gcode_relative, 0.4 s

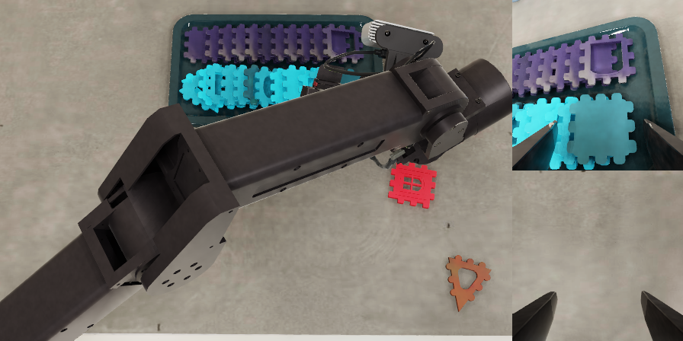R 201 -372 99, 20 0 -98, 0 -100 0, 65. L 370 -99 30, 67 26 -70, 0 -94 -34, 65. Camera -9 12 701, 37 0 -93, 0 -100 0

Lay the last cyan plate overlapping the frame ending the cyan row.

T1 G91 G1 X0.0 Y0.0 Z0.0 A0.0 B0.0 C0.0 S65.2
T2 G91 G1 X-6.0 Y6.4 Z31.2 A-1.5 B3.5 C0.5 S65.2
